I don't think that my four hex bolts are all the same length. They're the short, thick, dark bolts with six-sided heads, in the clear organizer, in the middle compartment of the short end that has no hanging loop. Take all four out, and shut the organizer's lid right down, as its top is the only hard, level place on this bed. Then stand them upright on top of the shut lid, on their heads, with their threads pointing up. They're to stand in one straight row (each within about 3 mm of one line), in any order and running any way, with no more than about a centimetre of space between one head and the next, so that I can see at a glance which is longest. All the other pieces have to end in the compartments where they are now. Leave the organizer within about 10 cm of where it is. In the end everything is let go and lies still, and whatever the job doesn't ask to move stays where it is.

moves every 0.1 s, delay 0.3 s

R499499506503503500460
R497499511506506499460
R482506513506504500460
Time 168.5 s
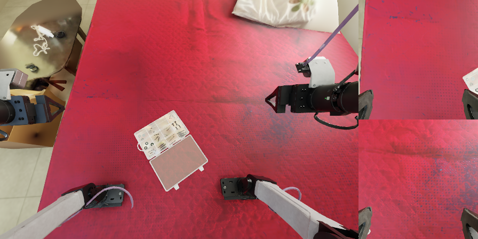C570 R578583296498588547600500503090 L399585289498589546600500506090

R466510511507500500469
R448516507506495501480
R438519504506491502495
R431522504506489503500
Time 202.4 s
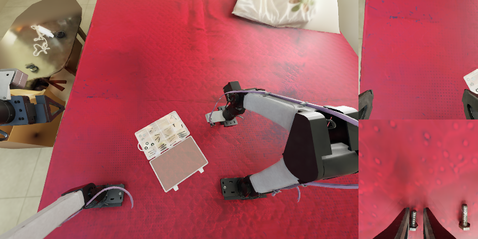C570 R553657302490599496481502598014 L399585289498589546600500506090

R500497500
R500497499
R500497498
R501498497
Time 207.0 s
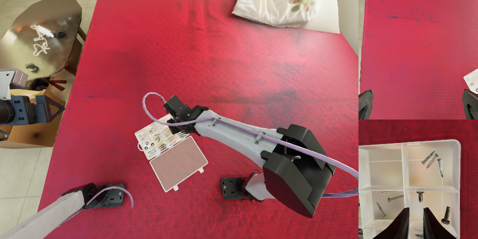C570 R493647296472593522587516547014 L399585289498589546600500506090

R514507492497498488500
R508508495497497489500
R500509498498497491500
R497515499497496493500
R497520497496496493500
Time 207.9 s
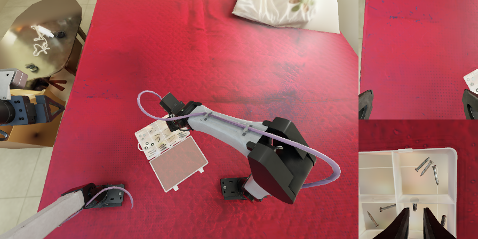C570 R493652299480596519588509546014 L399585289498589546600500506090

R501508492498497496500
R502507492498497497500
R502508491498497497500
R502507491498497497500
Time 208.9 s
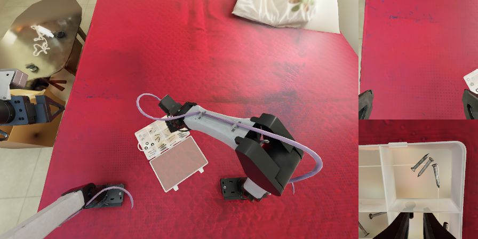C570 R493655299484597518588506547014 L399585289498589546600500506090

R503507493497499498500
R503506493497499498500
R502506494497499499500
R502506494
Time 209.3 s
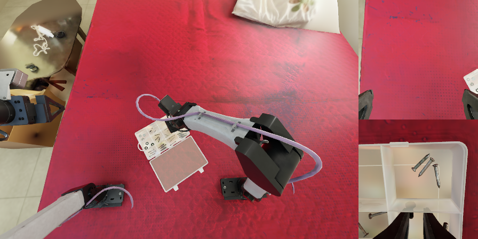C570 R493655299484597518588506548014 L399585289498589546600500506090

R502506494
R502506494
R502506494
R502505494
R502506494
R502505494
R502506494
R502506494
R501501494498500500500
R501496495499500501500
R500491495500500502500
R500487495501500503500
R500488495
R500488495
R500487499
R498482507504502504500
R498483507504502504500
R498482508504502504500
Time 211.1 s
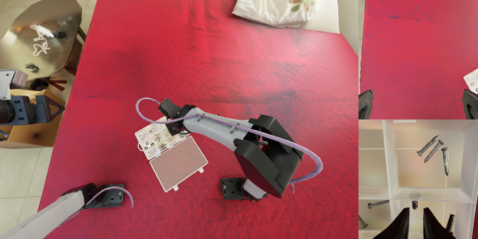C570 R494656295485598514587506550014 L399585289498589546600500506090

R498483507504502504500
R498484507503502504500
R498489506503501503500
R499495504
R500500503
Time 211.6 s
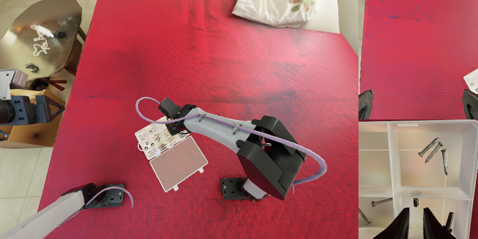C570 R493652296483597516586507550014 L399585289498589546600500506090

R500501503
R500501503
R500500503
R499501502
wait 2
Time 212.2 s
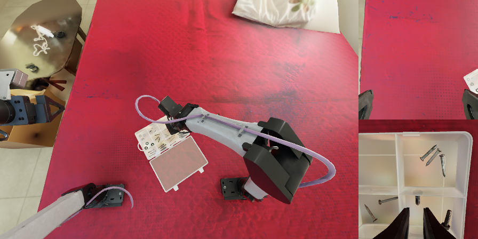C570 R493652296482597517587507550014 L399585289498589546600500506090

hold
hold
R499504500499500499500
R499508500498500498500
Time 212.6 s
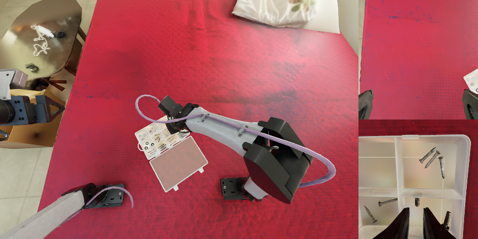C570 R493652297482597518587507550014 L399585289498589546600500506090

R499511500498500498500
R499515499497500497500
R499516499497500497500
R499515500497500497500
R498510501
R497506502
R497503502
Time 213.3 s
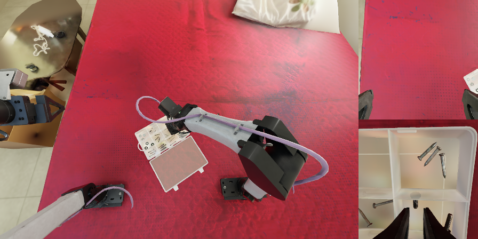C570 R494655296484598515587506549014 L399585289498589546600500506090

R497503502
R497504502
R497504502
R498504501
R500503499
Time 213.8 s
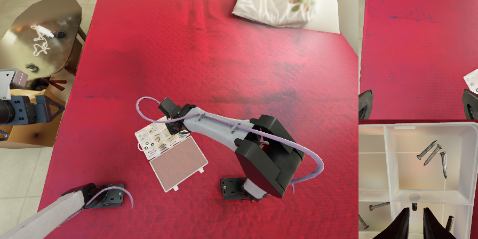C570 R494656296484598515587506549014 L399585289498589546600500506090

R501502498
R501502498
R501502498
R501502498
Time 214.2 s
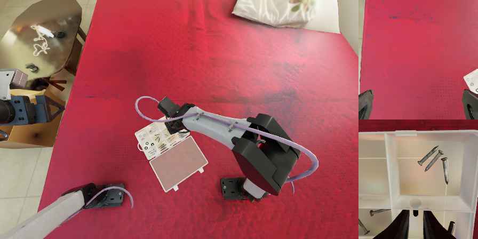C570 R493656297485598515587506549014 L399585289498589546600500506090

R501502499
R501502499
R501502499
R501502499
R501501499
R501501499
R501501499500500499487
R501502499500500499487
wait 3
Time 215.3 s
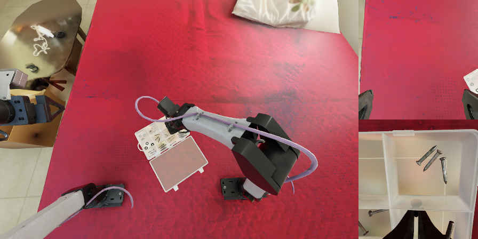C570 R493656297485598515587506549004 L399585289498589546600500506090

hold
R500497500501500501498
R500492501501500502498
R501483500503500504498
R502473500505500505498
R503458500507506509498
R503443503509512512498
R510440506510523514498
R518446507508531514498
R534467504504540510497
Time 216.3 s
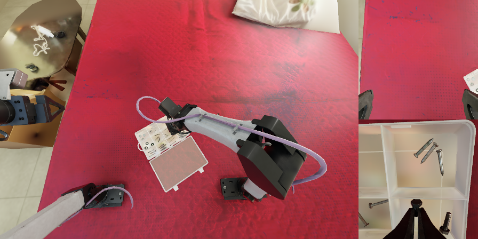C570 R495651296483597517589508545004 L399585289498589546600500506090

R545481504500545508497
R553489502499548507498
R555489502499549507498
R554487502501549508498
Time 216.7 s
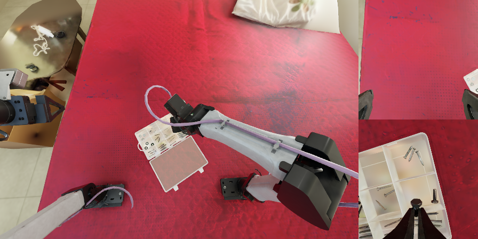C570 R502641295481595526598515515004 L399585289498589546600500506090

R553486503503549508498
R554488503504548508498
R555489503504548508497
R555490503505548508497
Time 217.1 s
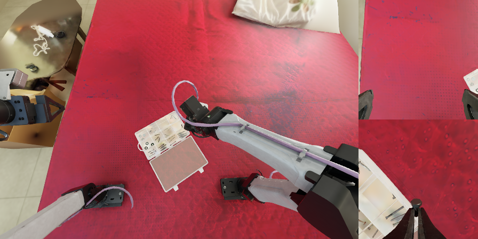C570 R519642294491596528593518467004 L399585289498589546600500506090

R555490503506547507498
R554491502506543506498
R553491502507540505498
R546500501503531501497
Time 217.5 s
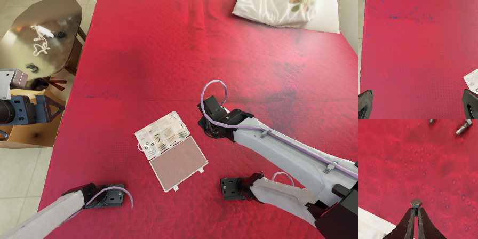C570 R536642293500595530565523428004 L399585289498589546600500506090

R539508500499522498498
R525520500493512494498
R516531498488506492498
R508528499489503492498
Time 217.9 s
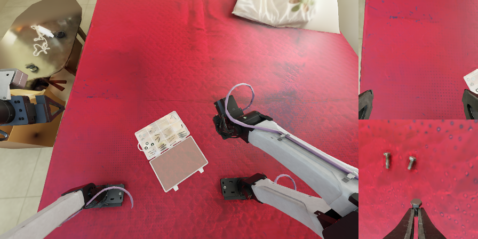C570 R550643294507595529535524410004 L399585289498589546600500506090

R504516505494502494498
R501504512500501497498
R502501512502500497498
R503498509503500497498
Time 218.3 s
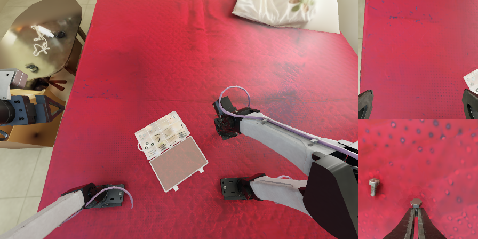C570 R554656290515598511532505405004 L399585289498589546600500506090

R502496508503500498497
R503496507503500498514
R503495507504500498510
R503495507504500498507
